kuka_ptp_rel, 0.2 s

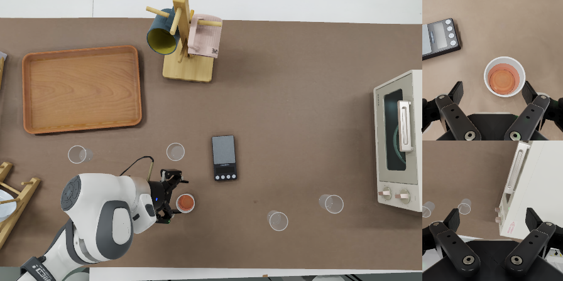R joints -3 -5 0 -93 -3 83 -15, 502 -452 373, -8 -5 -100, 22 -98 3, 87. L joints -38 -3 -6 -146 -62 144 117, 342 64 44, -11 -56 -82, -97 23 -2, 87. Camera 434 -16 865, 9 0 -100, 0 -100 0

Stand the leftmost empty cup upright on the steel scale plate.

L: PTP_REL {A1 2.66, A2 -3.38, A3 1.93, A4 0.05, A5 4.60, A6 -4.83, A7 -1.06}
L: GRIP(87.6)
